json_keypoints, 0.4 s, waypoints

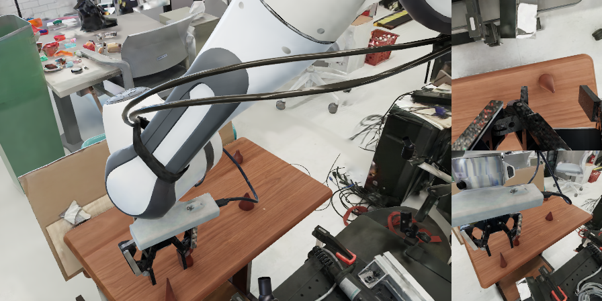R 440 236 96, -20 3 -98, 13 99 0, 59. Camera 25 443 713, 61 -51 -60, -64 -77 0
{"arm": {"points": [463.3, 233.1, 213.8, 434.5, 197.1, 96.2, 444.7, 275.3, 96.3]}}

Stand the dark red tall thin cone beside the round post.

{"arm": {"points": [465.9, 234.9, 155.7, 437.0, 199.1, 38.1, 447.2, 277.0, 38.1]}}
